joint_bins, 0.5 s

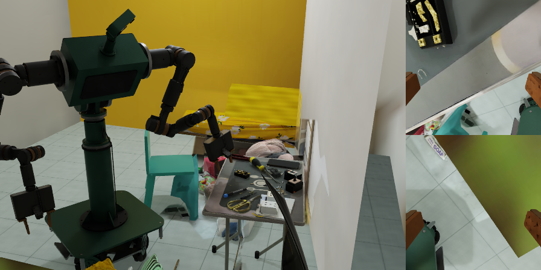R joints 114 -74 60 117 -4 -83 -146, 363 -413 -15, 25 -1 -97, -1 -100 1, 72. L joints -123 -113 107 -123 43 111 4, 492 414 63, 14 24 -96, 5 -97 -23, 72. Base. Head 36 58. Camera 1788 -746 843, -74 58 -34, 62 78 0

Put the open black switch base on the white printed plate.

128 128 128 128 128 128 128 255 65 137 45 170 84 146 140 253 128 128 128 128 128
